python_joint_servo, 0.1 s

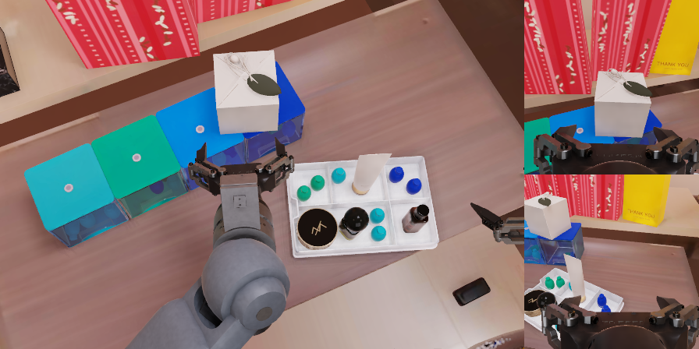R joints -118 70 70 135 26 -28 -31, 300 -331 210, 78 23 -58, 28 -96 0, 103. L joints 44 -62 19 -127 -65 39 -66, 476 21 233, 81 -20 -55, -23 -97 2, 103. Camera 114 98 1044, 34 -11 -93, -29 -96 0
right.servo_j([-2.051, 1.226, 1.223, 2.354, 0.454, -0.493, -0.537])
right.gripper.move(0.103)
left.servo_j([0.772, -1.076, 0.334, -2.220, -1.133, 0.685, -1.147])
left.gripper.move(0.103)

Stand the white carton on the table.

left.servo_j([0.693, -1.094, 0.390, -2.167, -1.161, 0.658, -1.174])
